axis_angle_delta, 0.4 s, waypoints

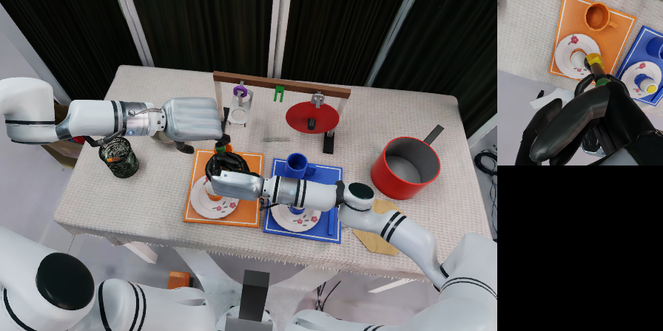R 356 114 203, 77 38 -51, -43 90 2, 21, tips -20 102 110, -40 120 135, -37 79 86, -44 88 62, -63 86 55. L 334 144 264, -8 -6 -100, 35 -94 3, 46, tips 6 90 120, 25 128 144, 24 83 82, 40 84 70, 57 81 61. Camera 5 1 834, 47 7 -88, 15 -99 0

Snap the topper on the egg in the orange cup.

right position: 9.1 -8.2 0.7; rotation: -0.26 0.10 -0.96 22.4; gripper: 0.0; thumb: 0.0 0.0 0.0; index: 0.0 0.0 0.0; ring: 0.0 0.0 0.0; little: 0.0 0.0 0.0
left position: 0.5 0.7 -6.1; rotation: -0.52 0.66 0.55 26.0; gripper: 5.3; thumb: 0.0 0.0 0.0; index: 0.0 0.0 0.0; middle: 0.0 0.0 0.0; ring: 0.0 0.0 0.0
